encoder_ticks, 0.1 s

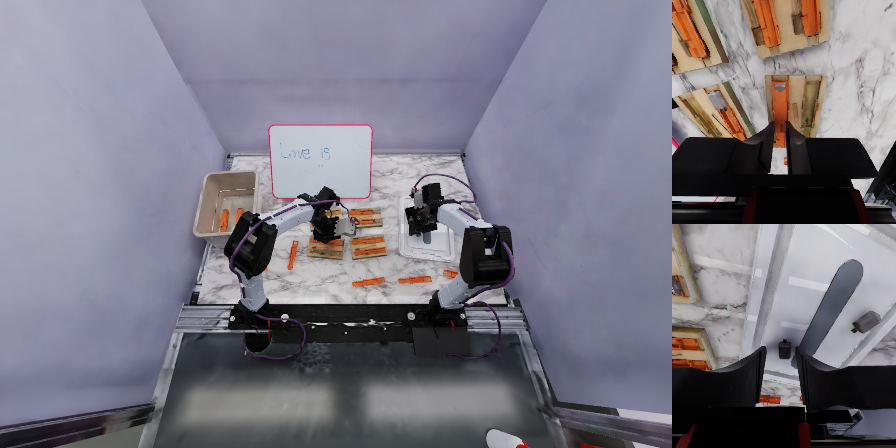R joints 3 93 55 -30 -2 -8, 321 -281 40, 36 7 -93, 20 -98 1, 48. L joints -35 106 73 -44 21 60, 285 72 43, -4 -39 -92, -99 12 0, 18. Camera -169 40 957, 49 0 -87, -1 -100 0
2087,3108,2677,1701,2020,1957,48,1653,3259,2881,1543,2283,2730,18

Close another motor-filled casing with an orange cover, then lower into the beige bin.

2087,3110,2681,1701,2018,1956,48,1651,3290,2875,1529,2269,2731,0
